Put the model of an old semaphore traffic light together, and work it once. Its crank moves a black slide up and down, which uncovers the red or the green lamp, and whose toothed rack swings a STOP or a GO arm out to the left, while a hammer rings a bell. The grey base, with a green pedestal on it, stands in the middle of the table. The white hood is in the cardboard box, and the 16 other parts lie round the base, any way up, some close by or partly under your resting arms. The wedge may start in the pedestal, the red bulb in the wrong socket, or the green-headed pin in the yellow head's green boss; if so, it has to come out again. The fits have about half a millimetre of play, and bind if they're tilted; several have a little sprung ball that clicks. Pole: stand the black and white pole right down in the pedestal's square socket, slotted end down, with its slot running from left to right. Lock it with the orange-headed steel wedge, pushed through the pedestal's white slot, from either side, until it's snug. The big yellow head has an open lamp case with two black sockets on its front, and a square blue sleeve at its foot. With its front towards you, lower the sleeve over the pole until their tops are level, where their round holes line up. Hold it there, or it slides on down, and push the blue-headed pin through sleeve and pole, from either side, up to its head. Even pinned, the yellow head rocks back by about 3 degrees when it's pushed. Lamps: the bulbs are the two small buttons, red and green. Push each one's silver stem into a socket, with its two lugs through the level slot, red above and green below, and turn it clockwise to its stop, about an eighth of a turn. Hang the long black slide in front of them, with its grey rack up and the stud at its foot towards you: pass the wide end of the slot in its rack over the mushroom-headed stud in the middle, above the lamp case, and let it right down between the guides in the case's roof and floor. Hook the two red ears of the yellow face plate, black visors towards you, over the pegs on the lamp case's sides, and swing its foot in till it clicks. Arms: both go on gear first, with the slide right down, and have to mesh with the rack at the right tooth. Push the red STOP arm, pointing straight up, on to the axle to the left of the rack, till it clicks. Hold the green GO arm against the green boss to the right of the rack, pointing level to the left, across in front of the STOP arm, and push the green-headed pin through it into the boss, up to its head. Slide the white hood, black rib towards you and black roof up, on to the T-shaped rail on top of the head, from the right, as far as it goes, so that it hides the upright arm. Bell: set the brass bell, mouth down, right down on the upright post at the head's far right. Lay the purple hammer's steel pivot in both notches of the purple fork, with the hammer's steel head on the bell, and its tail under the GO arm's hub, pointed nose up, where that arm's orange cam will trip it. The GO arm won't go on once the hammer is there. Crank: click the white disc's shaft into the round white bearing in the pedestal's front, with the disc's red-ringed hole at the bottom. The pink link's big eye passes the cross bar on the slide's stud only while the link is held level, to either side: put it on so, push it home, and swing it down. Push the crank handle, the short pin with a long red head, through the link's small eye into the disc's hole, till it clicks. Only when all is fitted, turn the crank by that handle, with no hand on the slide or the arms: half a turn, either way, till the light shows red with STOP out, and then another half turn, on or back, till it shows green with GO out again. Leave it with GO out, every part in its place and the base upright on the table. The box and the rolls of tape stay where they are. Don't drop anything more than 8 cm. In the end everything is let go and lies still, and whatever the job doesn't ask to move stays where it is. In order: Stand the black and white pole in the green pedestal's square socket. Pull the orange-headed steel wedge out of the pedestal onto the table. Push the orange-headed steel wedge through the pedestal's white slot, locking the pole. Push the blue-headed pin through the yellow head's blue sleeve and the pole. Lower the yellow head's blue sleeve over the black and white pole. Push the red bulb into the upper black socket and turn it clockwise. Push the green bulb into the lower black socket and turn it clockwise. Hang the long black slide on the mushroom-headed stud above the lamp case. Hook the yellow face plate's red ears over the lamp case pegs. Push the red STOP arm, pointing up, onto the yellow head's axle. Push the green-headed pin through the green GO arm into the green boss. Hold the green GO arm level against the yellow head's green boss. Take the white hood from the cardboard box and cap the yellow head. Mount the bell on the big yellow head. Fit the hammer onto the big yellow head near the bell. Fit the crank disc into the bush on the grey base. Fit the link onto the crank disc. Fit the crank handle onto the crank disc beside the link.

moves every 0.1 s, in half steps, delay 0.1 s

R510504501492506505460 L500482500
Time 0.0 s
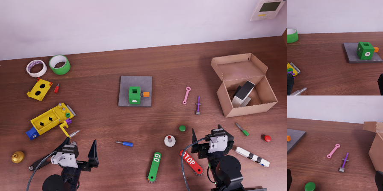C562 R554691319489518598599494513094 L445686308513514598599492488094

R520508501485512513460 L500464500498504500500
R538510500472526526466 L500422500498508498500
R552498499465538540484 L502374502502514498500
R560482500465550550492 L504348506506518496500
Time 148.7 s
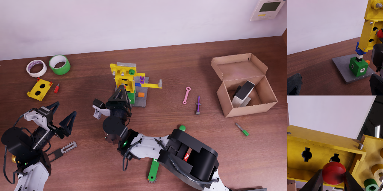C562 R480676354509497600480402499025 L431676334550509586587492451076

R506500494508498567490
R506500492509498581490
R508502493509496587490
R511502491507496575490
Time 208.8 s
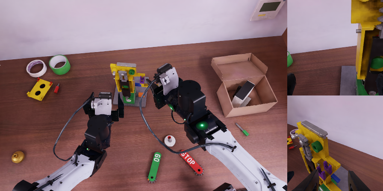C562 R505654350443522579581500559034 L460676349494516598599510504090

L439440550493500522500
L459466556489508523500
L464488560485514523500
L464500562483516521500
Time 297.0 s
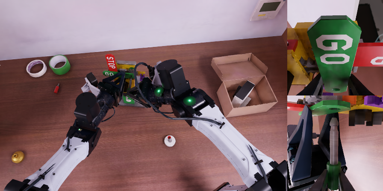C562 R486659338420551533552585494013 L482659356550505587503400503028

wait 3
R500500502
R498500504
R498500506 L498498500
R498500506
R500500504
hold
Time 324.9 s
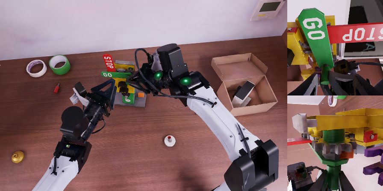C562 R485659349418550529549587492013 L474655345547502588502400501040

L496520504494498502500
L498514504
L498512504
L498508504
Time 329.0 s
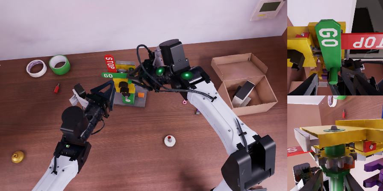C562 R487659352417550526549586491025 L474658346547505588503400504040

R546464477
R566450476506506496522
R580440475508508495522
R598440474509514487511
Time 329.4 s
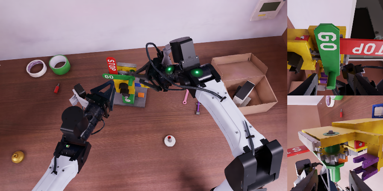C562 R497655351420553528551585487046 L474658346547505588503400504040

R605438480511518483500
R607454495513520477500
R606474509518522473500
R602514528514522467500
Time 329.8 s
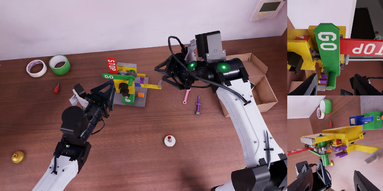C562 R516650353430560538558579481047 L474658346547505588503400504040

R602542540510524461500
R605556547507524456500
R609572551501524454500
R617582545495524454500
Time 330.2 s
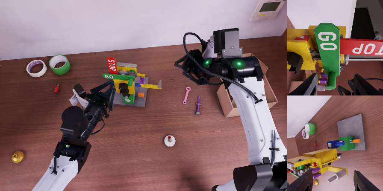C562 R533656361449570550569568476047 L474658346547505588503400504040

R620582537493522451500
R625578526491520451500
R627576520489520451500
R630576512485522451500
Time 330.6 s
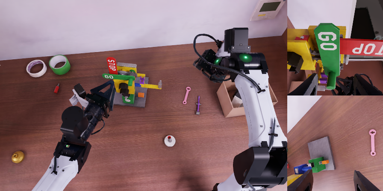C562 R554668368473580553579550465047 L474658346547505588503400504040

R630576506483526451500
R632572498481528449500
R635570492479530447500
R639570483477532446500
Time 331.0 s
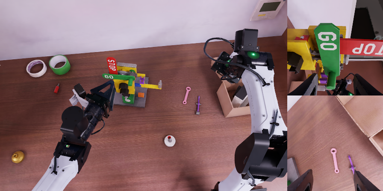C562 R575677371501587550582527450047 L474658346547505588503400504040

R640570473473532446500
R632576468473530450500
R622582465473528454500
R588580469474520468500
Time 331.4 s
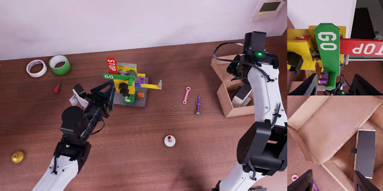C562 R595683371527586543577506437047 L474658346547505588503400504040

R558574473477512479500
R527552480485506489500
R507538478486502493500
R499530478488502497500
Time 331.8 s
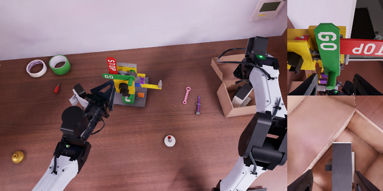C562 R605690370540585535573494432047 L474658346547505588503400504040

R495528480490500497500
R495528480490500499500
R493528480490502499500
R493520484492502500500
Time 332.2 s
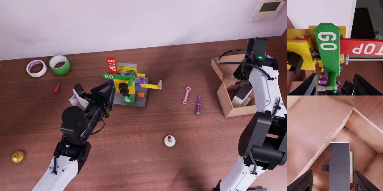C562 R606692369540585533573492432047 L474658346547505588503400504040

R495512490
R494506494
R496502496
hold
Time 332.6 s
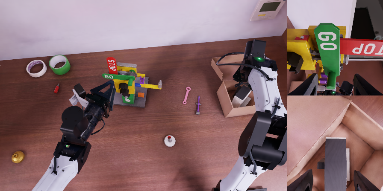C562 R606694368541586531573490432047 L474658346547505588503400504040

hold
hold
hold
R485506491496500508505
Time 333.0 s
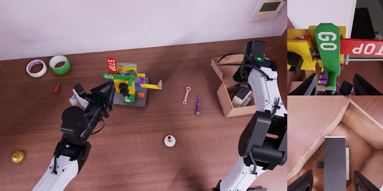C562 R606694367541586531572490432047 L474658346547505588503400504040

R473514480489498511505
R460524467483500521500
R448532461480500527500
R454540469484500527500
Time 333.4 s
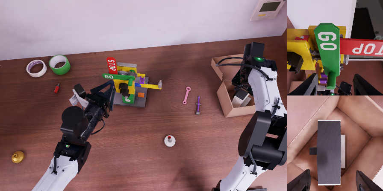C562 R602698360535592519572486432051 L474658346547505588503400504040

R463548480489502523500
R476554493493500518500
R488554501495500514500
R494538508499498510500
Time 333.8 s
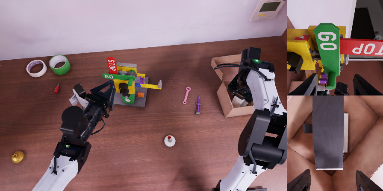C562 R599704357528595513572488432051 L474658346547505588503400504040

R496522508500498506500
R494510508
R496506508
R498506508
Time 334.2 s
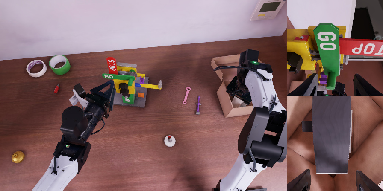C562 R598706357527595513573489432051 L474657346547505588503400504040

R500512508
R500516508
R502520506
R502524502
R502520500
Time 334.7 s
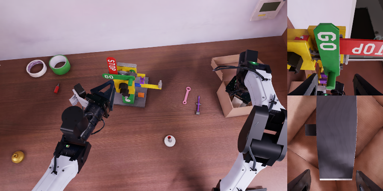C562 R598708358526595514573490432051 L474657346547505588503400504040

R504520500
R506518500
R506520500
R506522498
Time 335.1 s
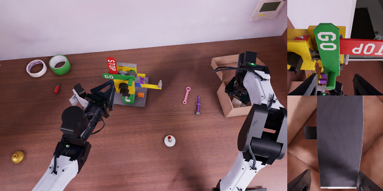C562 R599711359526595515573490432051 L474657346547505588503400504040

R506524498
R502522496
R500518494
R498516494
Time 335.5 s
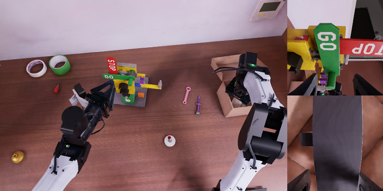C562 R600712359527595515572491431051 L474657346547505588503400504040

R498514494
R498514494
R498514494
R496512494
R494510496
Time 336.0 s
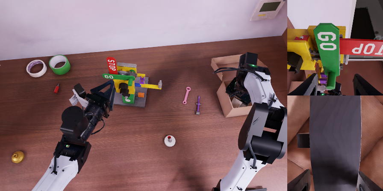C562 R600712359527595515572490432051 L474657346547505588503400504040

R494508496
R496508496498498502460
R496508496498500502460
R498500502500500500466
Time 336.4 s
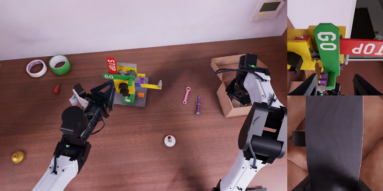C562 R600713358526596514573490432035 L474657346547505588503400504040

R500498500500500500466
R502498500500502500465
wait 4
R500494500 L504508492504504508494
R500492500 L507514486507506518494
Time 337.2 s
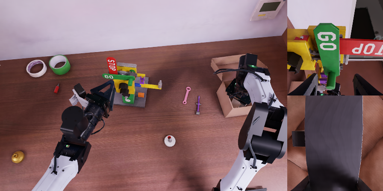C562 R600713358526596514573490432035 L474657346547505588503400503037

R500486500 L514530471514514539500
R500480500 L521548457517522557500
R500476500 L527572446518530571500
R500474500 L532582440521534579500
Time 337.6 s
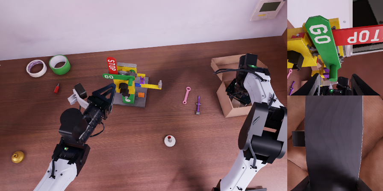C562 R600713358526596514573490432035 L475658342551506586521402495034

R500474502 L534582438523536584500
R502476502 L534578438527536586500
R502476504 L532576438529538584500
R502476504 L534578436529540584500
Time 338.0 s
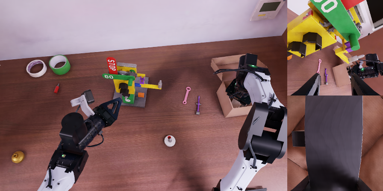C562 R600713358525596513573490432035 L478667334558520579555419480034

R502476504 L534580436529540586500
R502476506 L534578436529538586500
R502470508506500498490 L528578440531536584500
R503462510508500498490 L521578445531534584500
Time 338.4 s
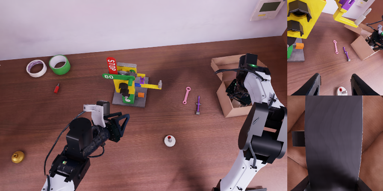C562 R599713357525596511573489433036 L484675323562537569577455455034

R503444510508500498490 L515582447529532586500
R505424512510500497490 L513584447529530586500
R509402519514500495490 L509580450529528584500
R512386525518502493490 L505580452529526584500
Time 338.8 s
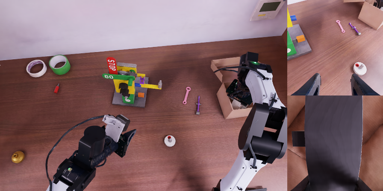C562 R598708354522597506574488434036 L489683314557551564577495436034

R512372525519502491490 L498572464524520570500
R515364523521502491490 L492562473519514557500
R509364525521500491490 L487550485510506539500
R503368522520498493490 L487544489502502526500
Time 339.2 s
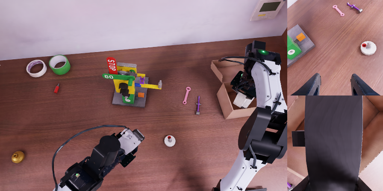C562 R598692355522597506574488434036 L491688309549557566567524430034

R475392516520490499490 L487540491499500516500
R449420513518482507490 L491540489495500512500
R404450498515470519490 L495540488493500510500
R370456492520460527490 L495540486493500510500
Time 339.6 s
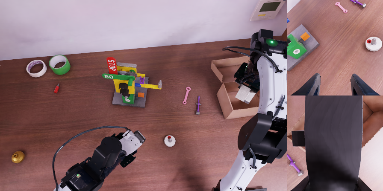C562 R592683355516598509578493438036 L490689310546558567566528430034

R353460475522454533490 L497532490494500508500
R350466463520452535490 L496522494496500504500
R353474451518450537490 L498512496
R355480445518450539490 L500506498
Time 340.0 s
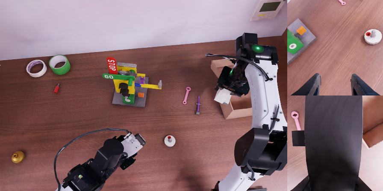C562 R569680348496599516590511459036 L489693308544561565565528430034

R359484439518450541490
R364486437518448541490
R371500448520444539490
R378514458520442537490
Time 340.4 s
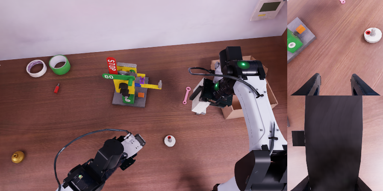C562 R549681338472595516594531484036 L489693308544561565565528430034

R386526465522440535490
R390532465524438536490
R396530460526436536490
R399528454528436536490
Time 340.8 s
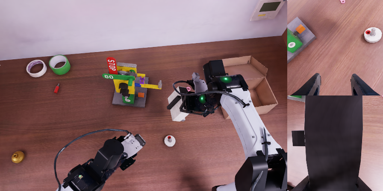C562 R532691333452587512588546514036 L489693308544561565565528430034

R403524446530436538490
R406522438530438540490
R412516428530438540490
R418514425529440542490
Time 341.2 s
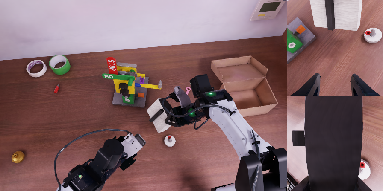C562 R519699325436577503570556544036 L489693308544561566565528430034

R434504436526450536490
R449496447522462531490
R466484468517476523490
R477478483513484517490
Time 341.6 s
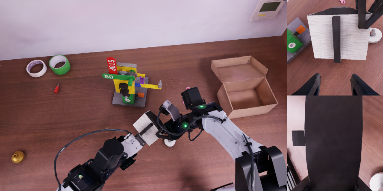C562 R512703316427568495552560561036 L489693308544561566565528430034

R484476493511490513490
R486478495511494511490
R486480495509494511490
R488480495509494509490
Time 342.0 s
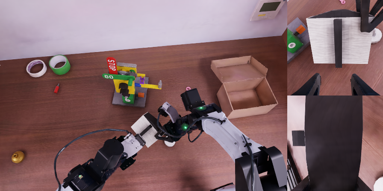C562 R511702316426567495549560563036 L489693308544561566565528430034

R490484495506496506490
R494492496504498504490
R496496498
hold
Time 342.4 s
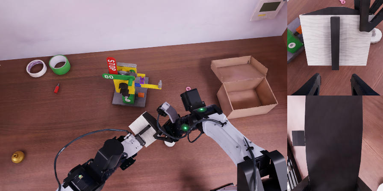C562 R510700315424564495546559566036 L489693308544561566565528430034

hold
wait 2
L504506508
L507512516
L507518520
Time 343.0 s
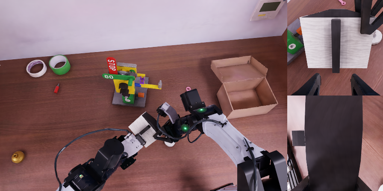C562 R509700315424564495546559566036 L490693310545560566565528430034

L507522520500500500500
L503514514
L496510506
L494502504
